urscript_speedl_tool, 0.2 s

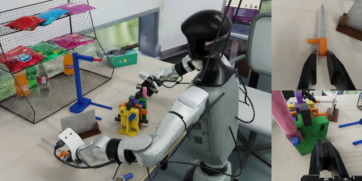R 4 639 1056, -62 35 -70, -74 0 67, 3. L -225 680 765, -58 61 54, 60 -13 79, 16. Camera 710, 0 49 87, 100 0 0

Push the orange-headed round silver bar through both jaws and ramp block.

speedl(in_tool([0.000, 0.000, 0.000, 0.00, 0.00, 0.00]), a=5) # right
rq_move(247) # right
speedl(in_tool([0.144, -0.015, -0.067, -0.46, 0.40, 0.28]), a=5) # left
rq_move(255) # left
